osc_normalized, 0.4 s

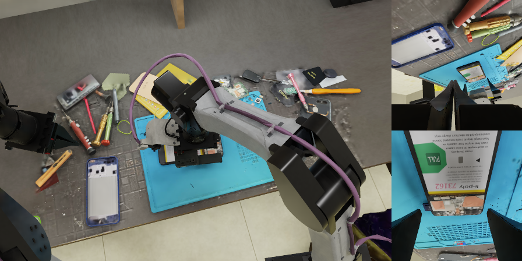R 312 -31 27, 2 1 -100, 100 -2 2, 84. L 323 268 116, 8 -27 -96, 93 -34 17, 0. Camera 50 38 809, 36 -5 -93, -13 -99 0

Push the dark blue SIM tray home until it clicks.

[-0.002, 0.000, -0.007, -0.005, 0.000, 0.000, -0.95, 0.000, 0.000, 0.000, 0.000, 0.000, 0.000, 1.00]
